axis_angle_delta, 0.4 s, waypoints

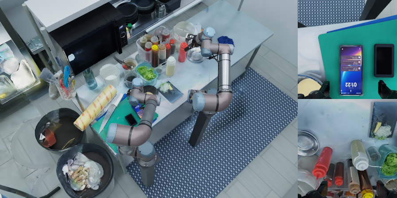R 377 -405 409, 48 2 -88, -1 100 2, 88. L 345 140 152, 0 -1 -100, 12 99 -1, 88. Camera -480 718 1904, 40 -33 -86, -64 -77 0

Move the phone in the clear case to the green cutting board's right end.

left position: 0.0 0.0 0.1
